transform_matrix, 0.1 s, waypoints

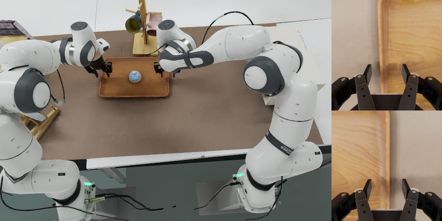R 538 -55 33, -1 0 -100, -7 -100 0, 60. L 569 296 30, -1 -2 -100, -8 -100 2, 60. Camera -183 -15 1042, 45 -1 -89, -7 -100 -2
right matrix: 0.998 -0.068 -0.009 0.538 -0.068 -0.998 -0.003 -0.055 -0.008 0.003 -1.000 0.033; gripper: 0.060
left matrix: 0.997 -0.075 -0.010 0.569 -0.076 -0.997 -0.020 0.296 -0.009 0.021 -1.000 0.030; gripper: 0.060

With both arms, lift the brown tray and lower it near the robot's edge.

right matrix: 0.998 -0.069 0.003 0.544 -0.069 -0.998 -0.002 -0.050 0.003 0.002 -1.000 0.019
left matrix: 0.998 -0.068 0.001 0.567 -0.068 -0.998 -0.005 0.296 0.001 0.005 -1.000 0.017
